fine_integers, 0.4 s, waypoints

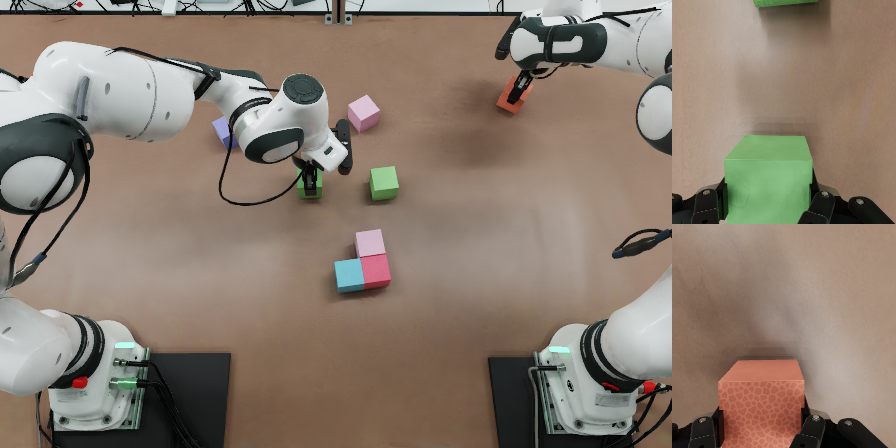R 677 -469 48, 1 0 -100, 85 -53 1, 57. L 408 77 53, 0 2 -100, -100 -6 0, 59. Camera -86 7 1022, 36 1 -93, 1 -100 0
67672,-46944,4823,27477,15184,143,5692,40829,7713,5342,-22821,21409,164,5869

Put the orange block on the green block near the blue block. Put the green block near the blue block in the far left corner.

63611,-43258,15419,27945,14393,-54,1667,34472,4797,14006,-23343,21080,121,1831
